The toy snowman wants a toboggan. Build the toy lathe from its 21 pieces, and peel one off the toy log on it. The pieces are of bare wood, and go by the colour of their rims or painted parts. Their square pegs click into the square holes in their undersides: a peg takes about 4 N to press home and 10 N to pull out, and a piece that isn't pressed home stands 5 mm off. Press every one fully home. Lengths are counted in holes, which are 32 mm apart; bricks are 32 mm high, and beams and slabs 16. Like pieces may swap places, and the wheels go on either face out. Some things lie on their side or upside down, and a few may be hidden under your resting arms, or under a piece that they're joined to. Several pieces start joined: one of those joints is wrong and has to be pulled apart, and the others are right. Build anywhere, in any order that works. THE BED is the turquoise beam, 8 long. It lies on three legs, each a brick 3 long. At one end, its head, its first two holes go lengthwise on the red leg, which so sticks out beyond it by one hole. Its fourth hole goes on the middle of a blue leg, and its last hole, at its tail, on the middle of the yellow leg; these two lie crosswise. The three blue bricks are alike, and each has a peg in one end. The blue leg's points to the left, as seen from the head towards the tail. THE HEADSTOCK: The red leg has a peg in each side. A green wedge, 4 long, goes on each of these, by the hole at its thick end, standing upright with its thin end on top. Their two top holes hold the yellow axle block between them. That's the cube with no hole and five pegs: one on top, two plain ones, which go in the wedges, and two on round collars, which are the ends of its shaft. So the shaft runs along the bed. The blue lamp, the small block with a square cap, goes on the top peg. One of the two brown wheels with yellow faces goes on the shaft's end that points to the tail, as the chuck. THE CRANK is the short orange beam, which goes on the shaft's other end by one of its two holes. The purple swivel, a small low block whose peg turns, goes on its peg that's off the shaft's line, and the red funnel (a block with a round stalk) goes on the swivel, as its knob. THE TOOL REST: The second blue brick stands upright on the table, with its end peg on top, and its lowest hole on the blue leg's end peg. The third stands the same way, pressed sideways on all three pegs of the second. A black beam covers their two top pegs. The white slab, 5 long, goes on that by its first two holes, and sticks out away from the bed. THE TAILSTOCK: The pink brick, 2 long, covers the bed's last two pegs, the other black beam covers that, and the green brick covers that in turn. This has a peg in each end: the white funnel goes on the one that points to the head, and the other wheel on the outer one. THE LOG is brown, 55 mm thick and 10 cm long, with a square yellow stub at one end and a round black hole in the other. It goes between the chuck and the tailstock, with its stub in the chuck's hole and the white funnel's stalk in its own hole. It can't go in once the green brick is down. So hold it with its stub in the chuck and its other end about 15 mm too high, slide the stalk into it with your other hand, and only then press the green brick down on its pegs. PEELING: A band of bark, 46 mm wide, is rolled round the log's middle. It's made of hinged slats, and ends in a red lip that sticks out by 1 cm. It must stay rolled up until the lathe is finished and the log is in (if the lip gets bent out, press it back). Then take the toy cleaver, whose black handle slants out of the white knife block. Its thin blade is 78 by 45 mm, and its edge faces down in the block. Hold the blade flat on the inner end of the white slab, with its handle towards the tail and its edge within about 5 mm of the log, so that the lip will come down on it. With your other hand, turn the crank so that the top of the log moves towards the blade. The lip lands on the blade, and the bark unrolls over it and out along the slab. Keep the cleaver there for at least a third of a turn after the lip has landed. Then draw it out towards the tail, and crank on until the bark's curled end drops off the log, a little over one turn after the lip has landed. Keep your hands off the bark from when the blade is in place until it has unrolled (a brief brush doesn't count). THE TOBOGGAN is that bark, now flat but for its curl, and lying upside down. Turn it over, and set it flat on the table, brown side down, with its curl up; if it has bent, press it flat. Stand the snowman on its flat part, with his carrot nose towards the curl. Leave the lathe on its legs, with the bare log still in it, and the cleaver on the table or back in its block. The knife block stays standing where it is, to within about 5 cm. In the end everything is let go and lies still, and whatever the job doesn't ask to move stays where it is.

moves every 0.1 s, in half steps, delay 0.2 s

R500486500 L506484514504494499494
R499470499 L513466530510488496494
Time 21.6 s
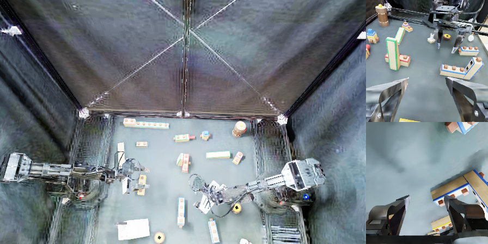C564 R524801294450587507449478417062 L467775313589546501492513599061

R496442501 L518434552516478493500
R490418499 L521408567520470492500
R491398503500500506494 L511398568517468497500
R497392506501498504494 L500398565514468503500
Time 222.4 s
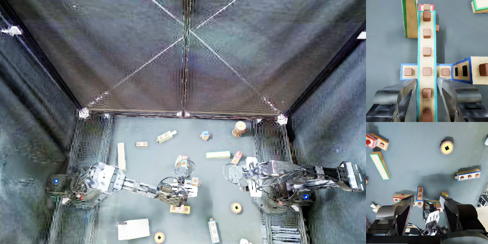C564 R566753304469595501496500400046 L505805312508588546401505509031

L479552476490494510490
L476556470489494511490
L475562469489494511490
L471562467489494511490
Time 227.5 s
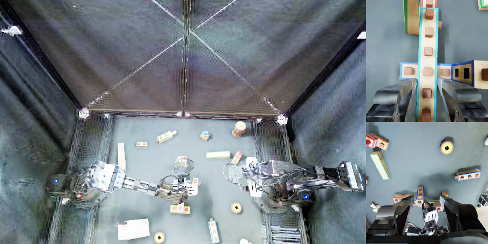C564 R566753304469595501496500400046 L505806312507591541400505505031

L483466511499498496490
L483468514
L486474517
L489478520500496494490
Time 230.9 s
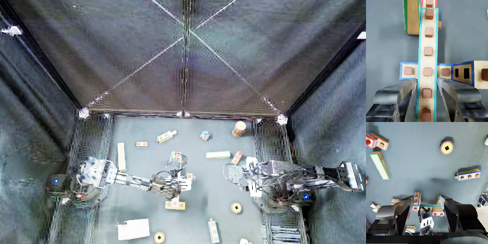C564 R566753304469595501496500400046 L498803316509591541400508503031

L496526501
L494524500
L494524500
L494524500
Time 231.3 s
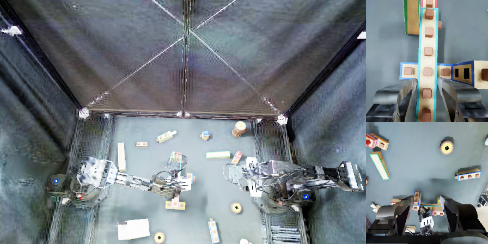C564 R566753304469595501496500400046 L499804316509591540400508503031

L494524500
L493524501
L494524500
L493524501503502506490
L496522501
L496522499
L496522499
L494522497
L494522497
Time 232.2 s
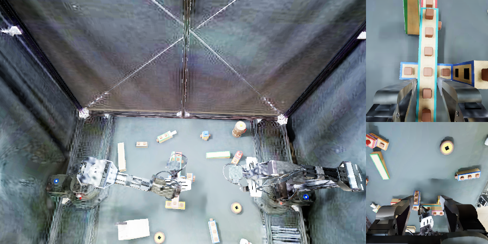C564 R566753304469595501496500400046 L498804317509591541400509503031

L494522497
L497522497
L497522497
L497520497
L494522497
L496522496
L497516497
L497514497
L497514497
L497514497
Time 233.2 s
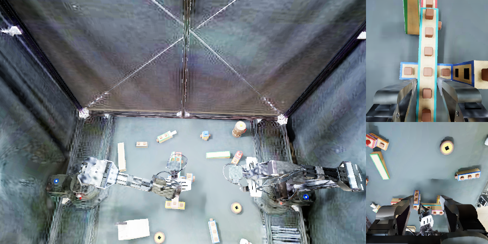C564 R566753304469595501496500400046 L498806317508591542400508503031

L497514497
L497512497
L497512497
L497512500
L497510497
R489508491494508497505 L496512499
R477514483489516497505 L497512497
R461528466482528493500 L497512497
R449536452476536490500 L497512497
R441546440472544486500 L497512500
R440552433472548483500 L497510500
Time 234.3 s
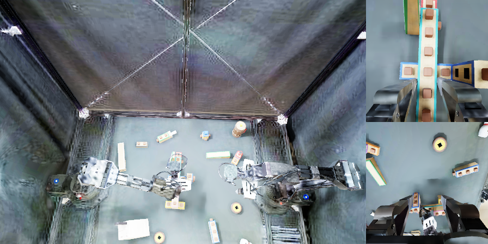C564 R563755301472596498485493401051 L498806317508590542400508504031

R442554430475552483500 L496512499
R447556429476552481500 L497510497
R452556426478552480500 L497512497
R455558426480552480500 L497512497
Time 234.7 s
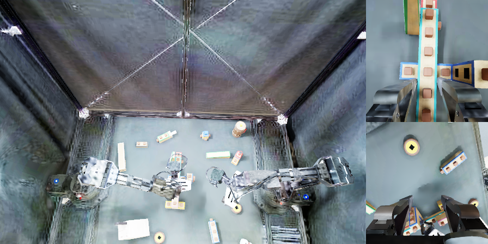C564 R553767289483598487449480416051 L498806317508590542400508504031

R464562426483554477500 L496512496
R469562426486554477500 L497512497
R475564426487554476500 L497510497
R479566428490554476500 L497510500
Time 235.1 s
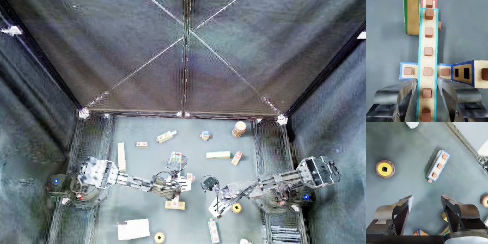C564 R546779276492598480420482443051 L498806317508590542400508504031

R485568431492550477500 L497510497
R491570433494548477500 L497510497
R493554453496530487500 L497510497
R497538472499514496500 L497510497
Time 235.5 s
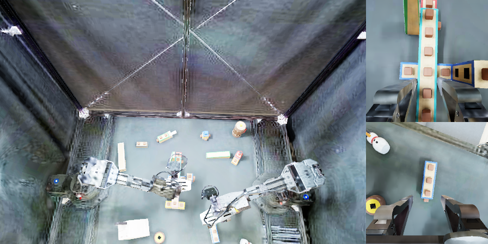C564 R543793264501597476403495476051 L498806317508590542400508504031

R497522486 L497510497
R504518490 L497510497
R506510494 L497510497
R507504499 L497510497
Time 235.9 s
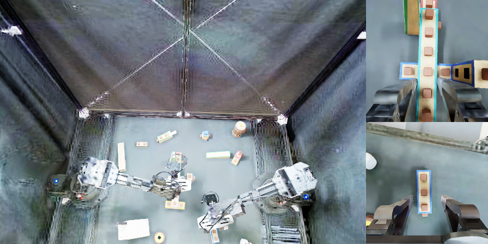C564 R541800259502597475401499486051 L498806317508590542400508504031

R507500499 L497510497
R507498499 L497510497
R508498500 L496512499
R507498499 L497510497
R508498500 L497510497
R507496499 L497510497
R507498499 L497510497
R508498500 L497510497
R507498499 L497510497
R507498499 L497510497
R507496499 L497510497
R507496499 L497510497
R507498499 L497510497
R507498499 L497510497
R507498499 L497510497
R507496499 L497510497
R507498499 L497510497
R506496500 L497510497
R506496500 L497512497
R506496500 L497510497
R506496500 L497510497
R506496500 L494512497
R504496499 L497512497
R501496499 L497510497
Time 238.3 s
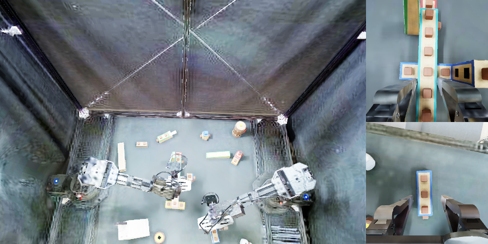C564 R541802259503597475401499486051 L498806317509590542400508504031

L497510497
R500496500 L497510497
R500496500 L497510497
R500504500 L497512497
R500512500 L497512497
R500526494 L497510497
R500536494 L497510497
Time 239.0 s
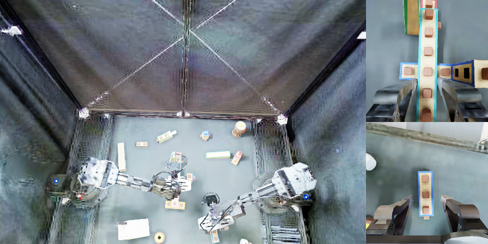C564 R542802259503597475401499486051 L498806317509590542400508504031

R501532496 L497510497
R503530497 L497510497
R501526496 L496510496
R504526496 L496512496
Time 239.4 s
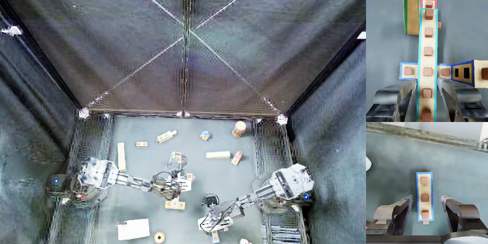C564 R542806258502597475401498486051 L498806317509590542400508504031

R503524494 L497510497
R501524496 L497510497
R501522496 L497510497
R503520497 L497510497
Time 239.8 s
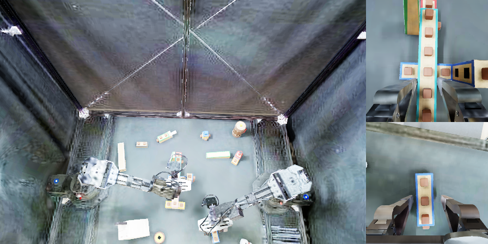C564 R542809257502597475401498486051 L498806317509590542400508504031

R503520497 L497510497
R501514499 L497510497
R500510500 L497510497
R503508500 L497510497
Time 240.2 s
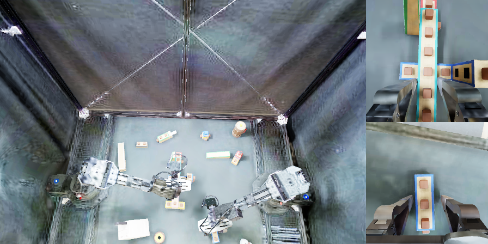C564 R542811257502597475401498486051 L498806317509590542400508504031

R503508500 L497510497
R503508500 L496510496
R503508500 L497510497
R503508500 L496510496
R501506501 L497510497
R503508500 L496510496
R503508500 L497510497
R503508500 L497510497
R501506499 L497510497
R503506500 L497510497
R503506500 L497510497
R501506501 L496510499
R501506499 L497510497
R500506500 L497510497
R501506501 L497510497
R500504500 L496510499
R500504500 L497510497
R500504500 L497510497
R501506501 L497510497
R501504499 L496510499
R501506501 L497510497
R501506501 L497510497
R500502500 L496510499
R500500500 L497510497
R499500501500500500460 L497510497
R497500500500500500460 L497510497
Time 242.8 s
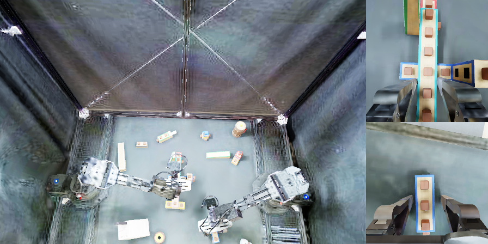C564 R542812257502597475401498486051 L498806317509590542400508504031

R497500500500500500463 L497510497
R497500500500500500470 L497510497
R497500500500500500470 L496510496
R497500500500502500470 L497510497
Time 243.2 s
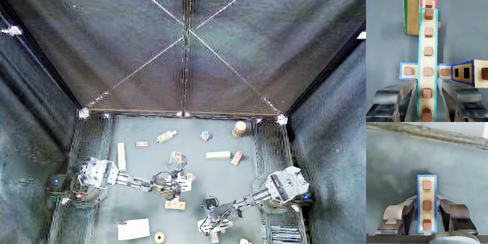C564 R542812257502597475401499486031 L498806317509590542400508504031

L497510497
R496500501 L497510497
L497510497
L497510497
L497510497
L497510497
L496510496
L496512496
L497510497
R499486499 L497510497
R499470499 L497510497
R492438477 L497510497
R485414456 L496510499
R485396419499494507490 L496510496
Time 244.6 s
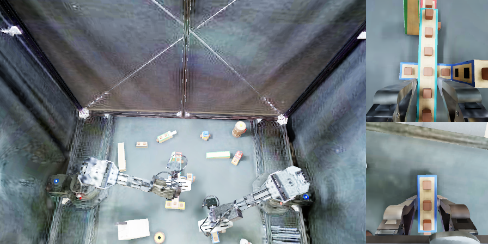C564 R543810257504597475401501487031 L498806317509590542400508504031

R488390394499492507490 L496510499
R487402384489480520490 L497510497
R488416385479470532490 L496510499
R478448418473466546490 L496510499
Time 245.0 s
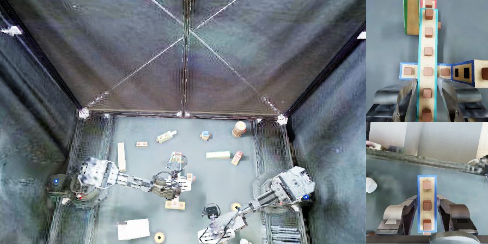C564 R541795243503597474401499485031 L498806317509590542400508504031

R466470446471462556490 L496510496
R462488476477466562490 L497510497
R462496493484470564490 L497510497
R462494510492476566490 L497510497
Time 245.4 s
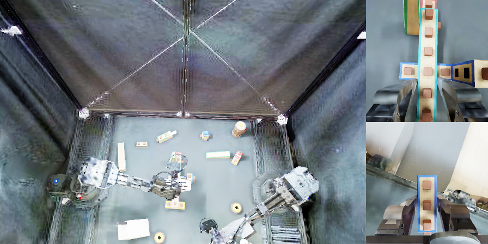C564 R537788230485590460411470466031 L498806317509590542400508504031

R457488522498480569490 L497510497
R459486541508486571490 L496510499
R459488552516490571490 L497510497
R463486568525494568490 L497508497
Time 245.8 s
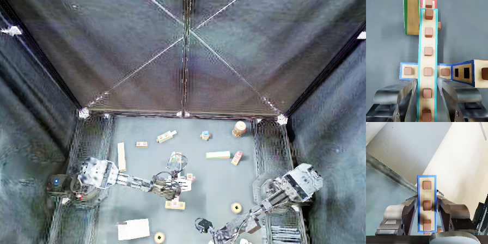C564 R531789231458577452437438454031 L498806317509590542400508504031

R467484578532498567490 L496510499
R475482589542500563490 L496510499
R481484597546506558490 L496510496
R491484607549514550490 L496510496
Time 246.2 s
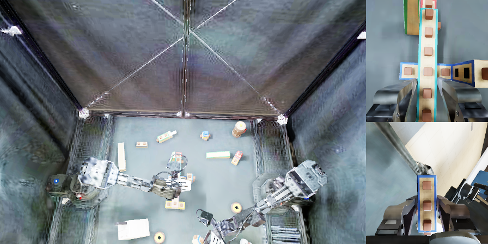C564 R525788243432562461469427439031 L498806317509590542400508504031

R498484612553514546490 L496510496
R506484615558514539490 L496510499
R513482616561516536490 L496510499
R520482623563520530490 L497510497
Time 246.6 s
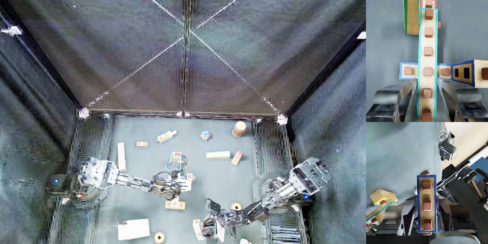C564 R524786261414548483485444418031 L498806317509590542400508504031

R526480623565520529490 L496510499
R527486633565522523490 L497510497
R526492643565524520490 L496510496
R516506627551520514490 L497510497
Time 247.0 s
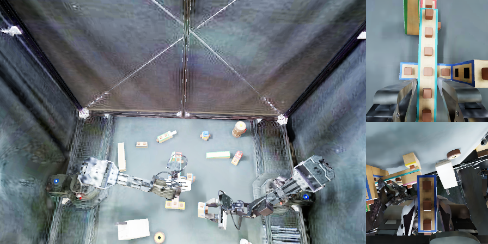C564 R527784282406533509483477404031 L498806317509590542400508504031

R509518606537512509490 L496510499
R507534581520504503490 L494512497
R505540568508500500490 L496510496
R511548554501496496490 L497508497
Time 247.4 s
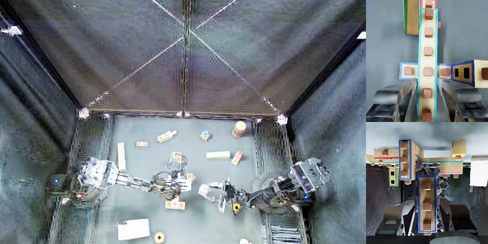C564 R530785303406521527473502404031 L498806317509590542400508504031

R515552547497494494490 L496510499
R508556537494494494490 L496510499
R500560528493494496490 L496510496
R490550513496496496490 L496510496
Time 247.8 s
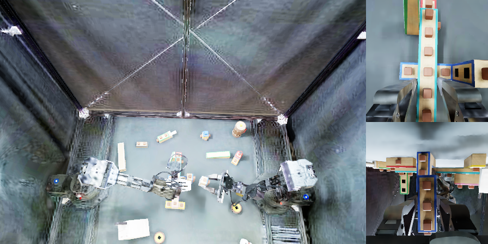C564 R530793313406522526473502404031 L498806317509590542400508504031

R479538504 L496510496
R477524497 L497510497
R479518498 L497510497
R487508499 L496510496
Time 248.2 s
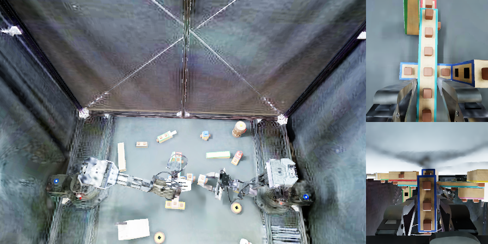C564 R529801316406525525475500403031 L498806317509590542400508504031

R493502499 L497510497
L497508497
L496510499
L497510497
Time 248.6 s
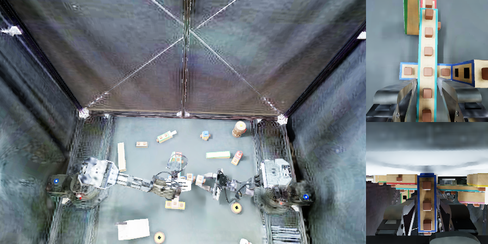C564 R527803316406525524475500403031 L498806317509590542400508504031

L497510497
L496508496
L496510499
L496510499
R499502499 L497510497
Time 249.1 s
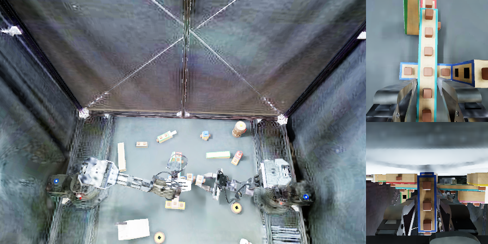C564 R527803316406524524475500403031 L498806317509590542400508504031

R497502500 L497510497
R493500501 L494510497
R490500501 L494510497
R487502501 L496512496
R487502499 L497508497
R487500501 L494510497
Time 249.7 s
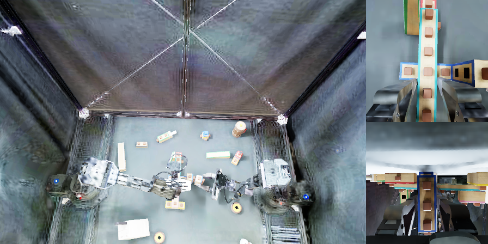C564 R525803316406524524475500403031 L498806317509590542400508504031

R500500500 L494512497
R500500500500500500490 L496510496
R501498499 L494512497
L496510496
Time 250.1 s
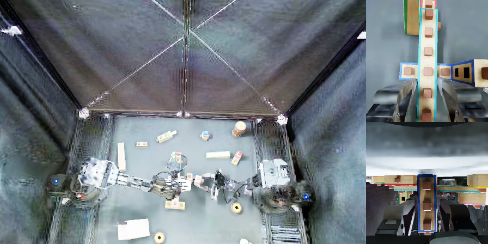C564 R525804316406525524475500403031 L498806317508590542400507504031

R500502497 L497508497
R497504494500498500490 L497510497
R493506496500496500490 L496510496
R493506493 L497508497
R494502506500500500490 L496510496
R498500518499506501490 L497508497
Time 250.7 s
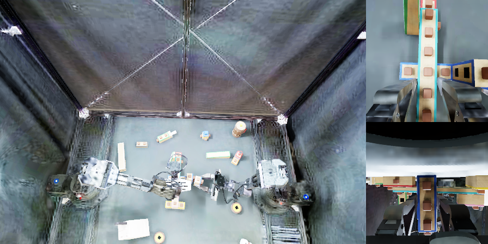C564 R524805315406526523476500403031 L498806317508590542400507504031

R501498530499510501490 L497510497
R505496537499512501490 L497508497
R505496542499514501490 L497510497
R503496540499512501490 L499508496
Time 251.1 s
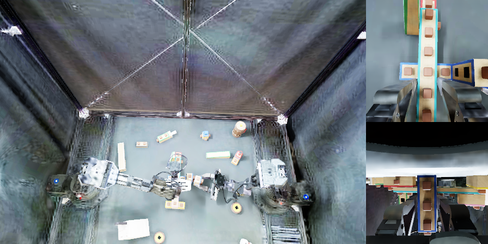C564 R524805317406525524475499403031 L498806317508590542400507504031

R500496540503508503490 L497510497
R497496540506504500490 L499508496
R494494537507502501490 L497510494
R496494535508500500490 L497510494
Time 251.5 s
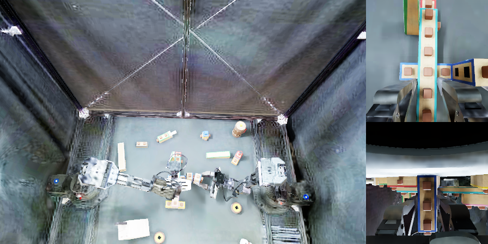C564 R524805319406525524475498403031 L498806317508590543400507503031

R497494531507498501490 L499510493
R497494531503498503490 L499510493
R500494528500496503490 L499508493
R501494527497496503490 L500510492
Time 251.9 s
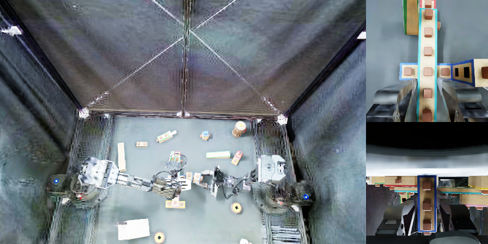C564 R524805319405525519480500402031 L498806318507590543400507502031

R496494527497496503490 L499510493
R493494524496496501490 L499510493
R490494515499496501490 L499510493
R490492510500498503490 L499510493
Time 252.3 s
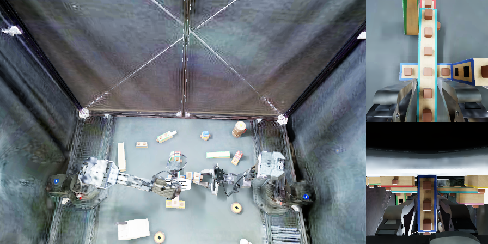C564 R523805320404525511488499401031 L498806318507590543400507502031

R493490504 L499510493
R493490499501498504490 L499510493
R493488493503496503490 L499510490
R493488490504496504490 L499510493
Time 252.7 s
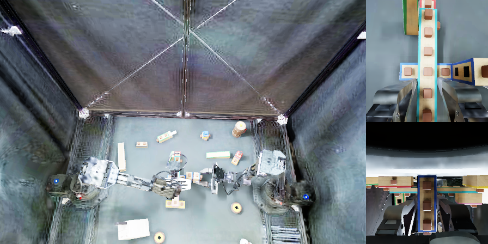C564 R523805320404525509491499400031 L498806318507590543400507502031

R494488491504496504490 L499510490
R493488493503496503490 L499510490
R494488494 L500510492
R494488491 L499508493
R500500500500500500490 L500510492
R500500500 L500508492
L499510493
L500508492
L499508493
L500510492
L500510492
L500510492
L500508492
L499510493
L499510490
L499510490
R494494497501500501490 L511504489500508497490
R490490499501500504490 L524496487501512493490
R489490497 L524498487501514493490
R487486496503500506490 L531494486501516490490
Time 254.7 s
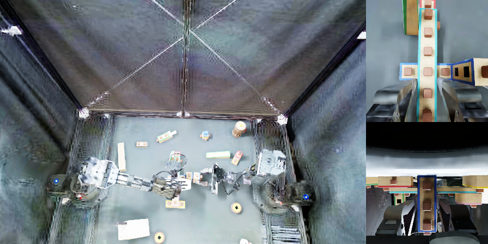C564 R523805320403525508491499400031 L498806318507590543400507502031

R484486496503500509490 L538490485503518489490
R482484496503500509490 L544488485503520486490
R482482496503500509490 L548484483503522486490
R482480496503498509490 L548484483502520484490
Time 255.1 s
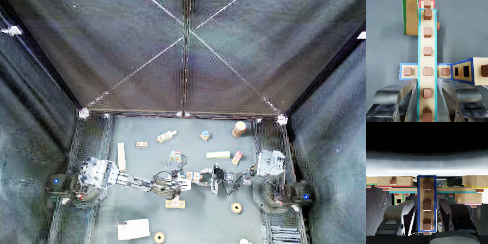C564 R523805320403524509490499400031 L498806318508590544400507504031

R482482498503496509490 L548484483502520484490
R480482497503494509490 L547484482502518484490
R480484500503494509490 L545484483500516483490
R482484504503496509490 L541486482499512484490
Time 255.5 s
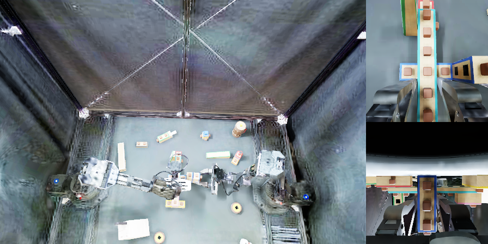C564 R523805320403524509491499400031 L499806318509589544401507508031

R482484504503496506490 L541484482499512484490
R479484504503494506490 L541484482499512484490
R480484503503498506490 L540484483499512484490
R479482501503502509490 L540486483500512486490
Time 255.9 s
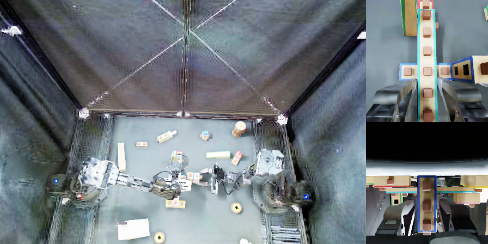C564 R523805320403523507493499400031 L499806318510589545401507509031

R480484500503502506490 L540486483500512486490
R479482501503502509490 L541484482499512484490
R480482500504500507490 L540484483499512484490
R480482500503500506490 L540484483499512484490
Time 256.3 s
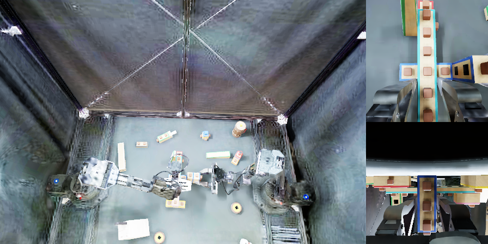C564 R523805320403523507493499400031 L499806318510589545401507509031

R482482501504500507490 L541484482499512484490
R480482500504498507490 L540484483499512484490
R480482500501500507490 L541486482499512484490
R480482500501500507490 L541486482499512484490
R486486500 L531488486500508489490
R490490499501500504490 L520492492499506493490
R494494500501500501490 L510494496499504496490
R497498500500500500490 L501498499499500499490
